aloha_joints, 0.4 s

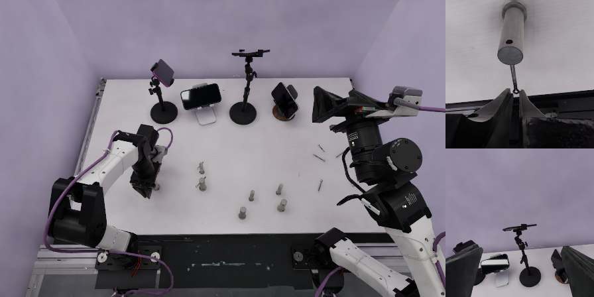R joints 30 42 70 -11 23 11, 240 -234 495, 96 10 28, 19 -93 -30, 86. L joints -13 83 55 -61 0 -1, 191 258 69, 0 0 -100, -20 -98 0, 6. Camera -183 13 960, 52 0 -85, 0 -100 0
[-0.233, 1.455, 0.952, -1.071, 0.008, -0.020, 0.07, 0.531, 0.736, 1.220, -0.185, 0.400, 0.195, 1.00]

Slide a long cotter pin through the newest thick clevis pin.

[-0.232, 1.466, 0.962, -1.070, 0.008, -0.016, 0.00, 0.531, 0.736, 1.220, -0.185, 0.400, 0.195, 1.00]
